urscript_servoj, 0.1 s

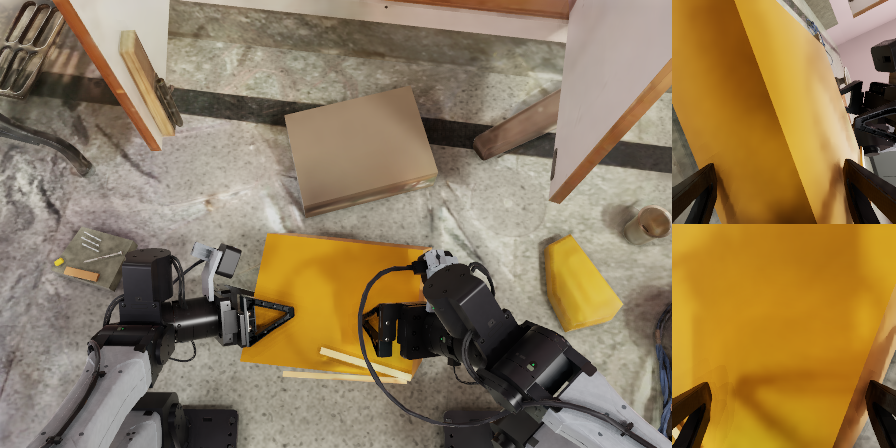R joints 42 45 30 -39 -8 41, 152 -79 112, 34 50 -79, 17 -86 -48, 98. L joints 0 59 11 -8 65 -10, 173 97 87, 23 -91 -35, -36 -42 83, 87. Camera -5 2 872, 36 1 -93, 1 -100 -1
servoj([0.7377, 0.7786, 0.5205, -0.6720, -0.1443, 0.7100]) # right
rq_move(0) # right
servoj([-0.0065, 1.0265, 0.1932, -0.1444, 1.1332, -0.1671]) # left
rq_move(28) # left

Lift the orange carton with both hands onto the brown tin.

servoj([0.7488, 0.7871, 0.7003, -0.6578, -0.2378, 0.7050]) # right
servoj([-0.0354, 0.8951, 0.3740, -0.4246, 1.3591, -0.1380]) # left
rq_move(35) # left
